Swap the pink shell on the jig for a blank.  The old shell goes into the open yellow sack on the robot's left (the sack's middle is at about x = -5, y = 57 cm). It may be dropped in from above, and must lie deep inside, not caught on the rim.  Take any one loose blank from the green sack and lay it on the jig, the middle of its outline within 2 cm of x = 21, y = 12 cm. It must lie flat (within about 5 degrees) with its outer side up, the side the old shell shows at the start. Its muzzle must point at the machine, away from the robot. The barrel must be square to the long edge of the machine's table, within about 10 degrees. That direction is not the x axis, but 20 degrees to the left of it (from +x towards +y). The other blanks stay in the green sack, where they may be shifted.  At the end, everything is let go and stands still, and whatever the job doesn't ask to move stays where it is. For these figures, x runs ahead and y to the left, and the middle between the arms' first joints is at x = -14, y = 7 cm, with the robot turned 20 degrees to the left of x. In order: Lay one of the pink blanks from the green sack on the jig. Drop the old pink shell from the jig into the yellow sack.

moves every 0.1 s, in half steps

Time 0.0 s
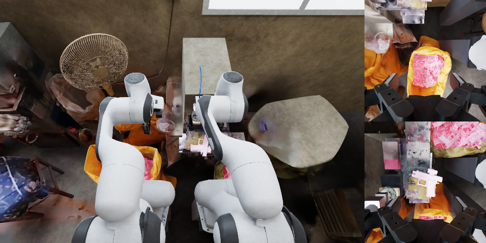C561 R549712366498600499502499400085e552639247 L466714364502600496503496400085e467639246

R518524496498512501500 L510508499
R534548495496526501500 L518514498
R552572491496538501500 L531526498
R561588486494544500500 L544536498
R553582487494538500500 L546538498
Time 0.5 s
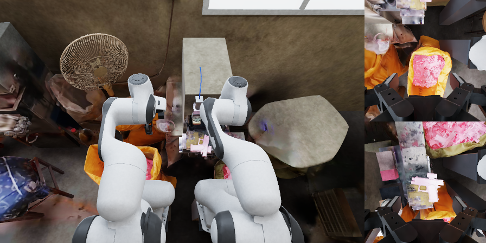C561 R555720366497600498485498401085e550639248 L468716363501600496502496400085e467639246

R552584485494540500500 L551544496
R552584485494542500500 L554548497
R546576485493538498500 L549544496
R549580482493538498500 L552548498501496497500
R550582479493540498500 L554548497
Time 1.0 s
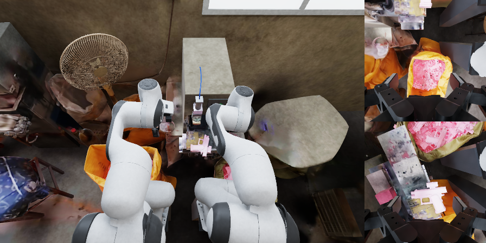C561 R563732363496600496462495408085e548637251 L476722363501600497502497400085e467639246

R546576481493536498500 L549546496
R549580477492538496500 L551546496
R551584475492540496500 L553548495
R545578477492536496500 L549544496
R548584474492538496500 L551548496502498499500
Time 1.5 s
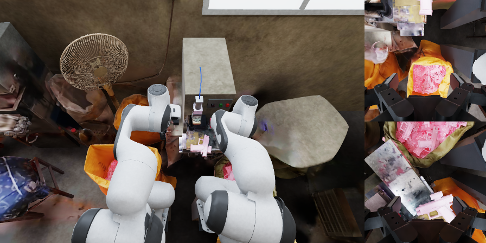C561 R571745360495600494441492419085e546635257 L484728362501600497502497400085e467638248

R548588474492540496500 L553548495
R546582474492536496500 L549546496
R545586470492538496475 L551546494499496498477
R546588468492540494475 L551548496499496498477
R541584470492536494478 L549546494499496496481
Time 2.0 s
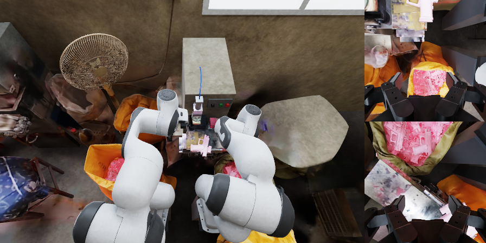C561 R579759356494600493424492436067e547633266 L492734362500600499502499400068e468637250

R542588467492536494488 L551548496499496496490
R542592467492538496500 L553548495
R538588468492536496500 L549546494
R539592466492538496500 L551546494
R537596467492538496500 L551548494
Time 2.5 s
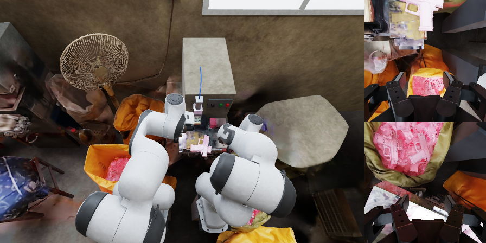C561 R585772352495600493411492456060e551631278 L499740362500600499502499400062e468635255

R536592467492536496500 L551546494
R532598464491536497500 L551546494499496498500
R532600464491538497500 L553548493
R530598465492536496500 L550546492
R530602465492538496500 L550548492
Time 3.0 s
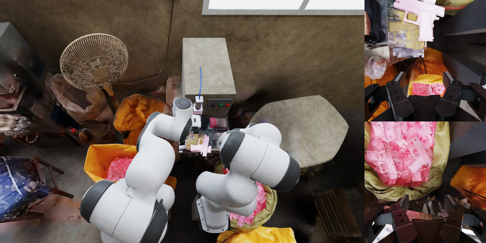C561 R591787347495600492403493478060e560632295 L507746361500600499503499400062e470634260

R528606463492538496500 L550548492
R527606466492536496500 L550546492
R525608467492536496500 L550546492499496498500
R524612471495538497500 L553546493
R525612473495540497500 L553546493
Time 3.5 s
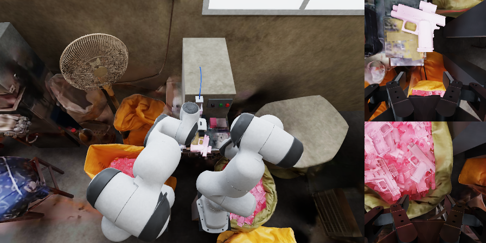C561 R596803341496600492400496500060e572639313 L515753361499600500503500400062e472632266

R522616476495540497500 L553546493
R518620477496540499500 L553546493
R513620481497540499500 L553544495
R509620482499540498500 L550542498
R508612485499536498500 L546540498
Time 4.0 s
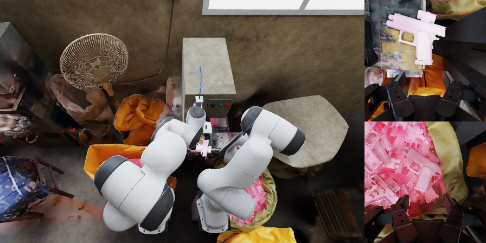C561 R600820336497600492403499523060e586654328 L522759360500600500503500400062e474631273

R502600487500532500500 L540536499
R501588491500528500500 L534532499
R499568496500522500500 L525526500
R499556498500520500500 L520522502500498500500
R497548499500520500500 L515520501
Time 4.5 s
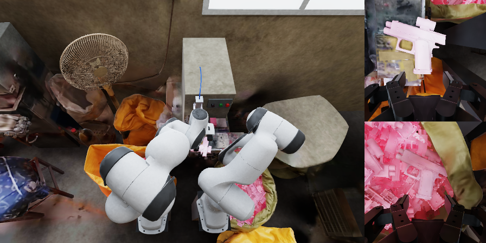C561 R601832335497600492407500536060e596667334 L526763359501600500504499400062e476631278

R496542499502518499500 L513520502
R496538499502518499500 L511518501
R495536497502516499500 L509518501
R495536497500516500500 L509518501
R495536497500516500500 L507518502
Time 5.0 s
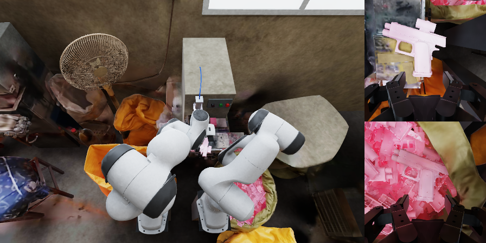C561 R601836334497600493410500543060e599671335 L527764359501600500504500400062e476631280

R495532497500514500500 L507516502
R496526499500510500500 L507514502
R496520499500506500500 L505512503
R496516499 L505510503
R494512500 L505510503
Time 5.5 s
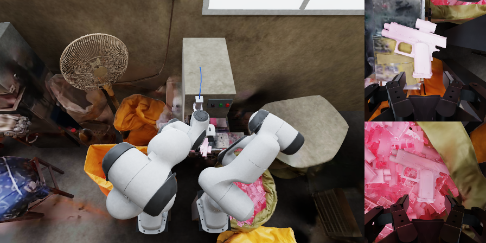C561 R601838334497600494411500546060e600674336 L527765359501600500504500400062e477631281

R493512498 L505508503
R493510498 L503506503
R495508497 L501504502
R499506498
hold
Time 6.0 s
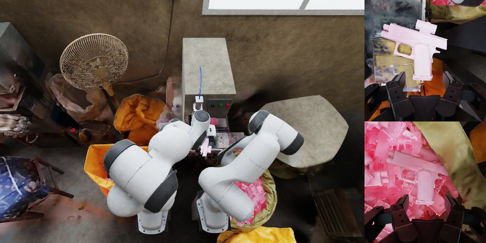C561 R600840334497600493412500548060e601676337 L528767359500600500504500400062e477631283

hold
hold
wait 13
R506520504 L498516501
R511542507 L497536503501498502500
R511558507 L497550503
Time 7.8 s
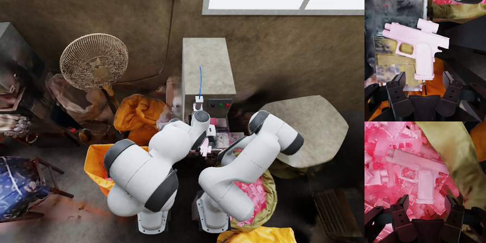C561 R601841335497600494412500548060e602677337 L528768360500600501504501400062e477631284

R508574504 L499562498
R504576501 L503564495
R504574499 L504562494
R505566496 L505554496
R506560498 L505548496
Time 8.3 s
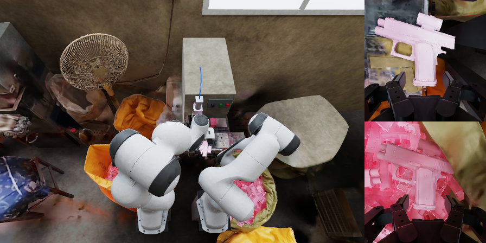C561 R601850335496600493412500548060e605687340 L527776360499600501504501400062e479632293

R506550498 L503540497
R508544497 L503534497
R508536497 L503530497
R508532497 L503526497
R508526497 L503522497
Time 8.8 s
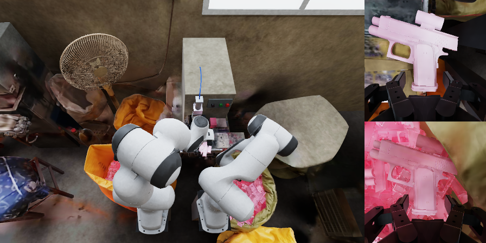C561 R601855336496600493412500548060e606692341 L527780360499600501504501400062e479633298

R507520496 L503518497
R507518496 L502514499
R507516496 L502512499
R507514496500500500460 L502512499497496499460
R505510496500500500460 L502512499497498499460
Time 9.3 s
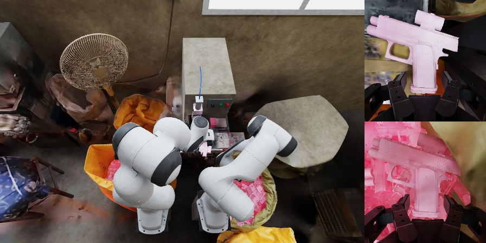C561 R601857335496600493412500548051e606694341 L527781360499600500505501400054e479633299

R502506499502500499460 L502510499497498499460
R504504499500500500460 L501506502499498498460
R504506499500500500460 L501502502500500500460
R504506499500500500460 L500502500498500501460
R504506499500500500460 L500502500498500501460
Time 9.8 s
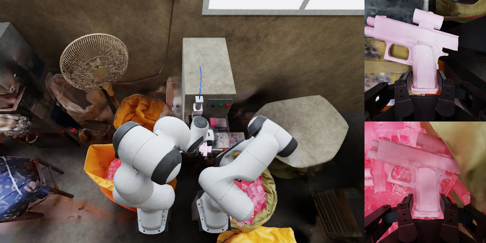C561 R601857335497600494412500548044e607693340 L528781360500600500505500400044e479633300

R504506499
R504506499
R504506499
R504506499
R509486495 L497488497
R516468491 L497474497
R518436486 L492454496
R518404484 L486434496
R507388483 L482422496
R494382483 L477418495
